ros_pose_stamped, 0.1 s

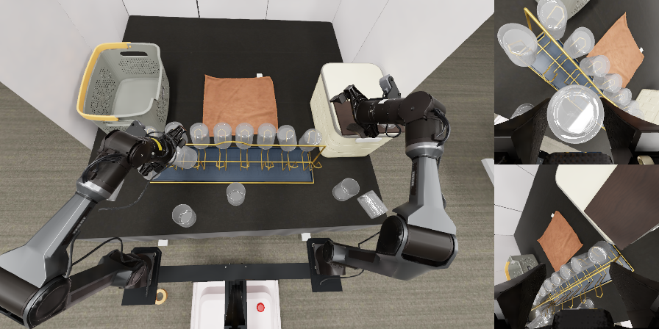R 385 -329 327, 57 25 -79, -54 -61 -58, 97. L 303 176 265, 43 -13 -89, 61 -69 39, 66. Camera 0 0 850, 40 -6 -92, -5 -100 4
right_pose: {position: {x: 0.3847, y: -0.3288, z: 0.3268}, orientation: {x: -0.868, y: 0.373, z: -0.224, w: 0.238}}
right_gripper: {position: 0.0970}
left_pose: {position: {x: 0.3032, y: 0.1758, z: 0.2646}, orientation: {x: 0.902, y: 0.365, z: 0.177, w: 0.145}}
left_gripper: {position: 0.0659}

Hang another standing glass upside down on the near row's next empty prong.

right_pose: {position: {x: 0.3935, y: -0.3685, z: 0.3320}, orientation: {x: -0.873, y: 0.372, z: -0.266, w: 0.167}}
right_gripper: {position: 0.0978}
left_pose: {position: {x: 0.3034, y: 0.1938, z: 0.2580}, orientation: {x: 0.904, y: 0.354, z: 0.227, w: 0.081}}
left_gripper: {position: 0.0550}
